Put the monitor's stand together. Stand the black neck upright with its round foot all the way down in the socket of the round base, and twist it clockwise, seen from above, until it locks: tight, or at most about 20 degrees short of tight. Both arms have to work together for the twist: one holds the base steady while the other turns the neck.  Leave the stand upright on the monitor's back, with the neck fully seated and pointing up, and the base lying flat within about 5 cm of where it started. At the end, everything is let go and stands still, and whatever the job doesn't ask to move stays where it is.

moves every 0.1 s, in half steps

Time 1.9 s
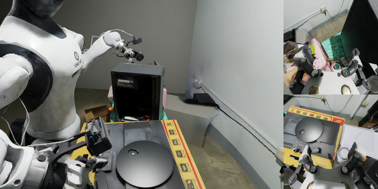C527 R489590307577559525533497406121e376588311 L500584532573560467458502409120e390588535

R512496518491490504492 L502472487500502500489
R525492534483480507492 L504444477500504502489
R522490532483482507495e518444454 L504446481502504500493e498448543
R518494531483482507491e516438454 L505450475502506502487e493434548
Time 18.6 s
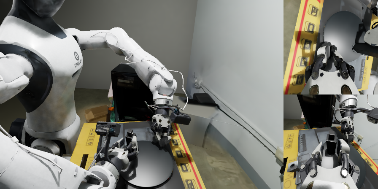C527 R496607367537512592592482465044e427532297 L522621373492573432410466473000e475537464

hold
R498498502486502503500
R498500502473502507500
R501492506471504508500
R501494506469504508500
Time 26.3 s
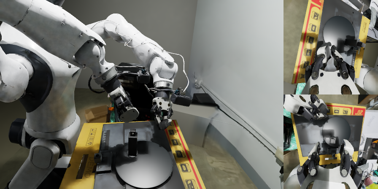C527 R494586370551585487507481402066e423485329 L522605379491574434410466473000e474522469

R501496496 L503486493
L505486493
L505486493
L505486493
L505488495
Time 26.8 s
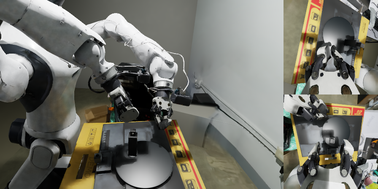C527 R494586369551585487507481402066e422485330 L522604379491574433410465473000e474522469

L504492497
L504494497
L502496498
hold
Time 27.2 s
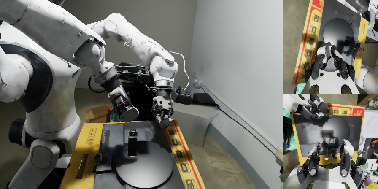C527 R494586369551585487507481402066e422485330 L522603378492573433410466473000e474522469

hold
hold
hold
hold
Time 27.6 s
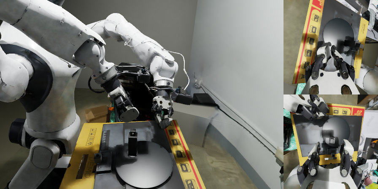C527 R494586369551585487507481402066e422485330 L522603378492573433410466473000e474522469

hold
hold
hold
hold
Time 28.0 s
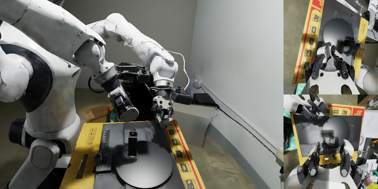C527 R494586369551585487507481402066e422485330 L522603378492573433410466473000e474522469

hold
hold
hold
hold
